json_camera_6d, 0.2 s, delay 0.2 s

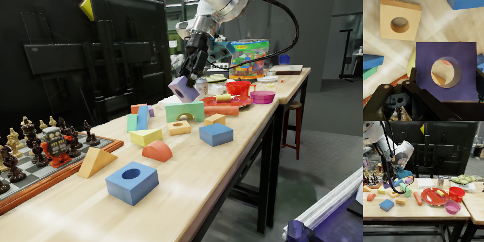R 8 -107 607, -33 94 -5, 38 9 -92, 74. Camera 261, -8 -94 -33
{"arm": {"position": [0.008, -0.107, 0.607], "rotation": [0.864, 0.322, 0.387, 0.381, 0.085, -0.921], "gripper": 0.074}}

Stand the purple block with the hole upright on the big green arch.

{"arm": {"position": [0.007, -0.146, 0.719], "rotation": [0.575, 0.603, 0.554, 0.625, 0.113, -0.772], "gripper": 0.034}}
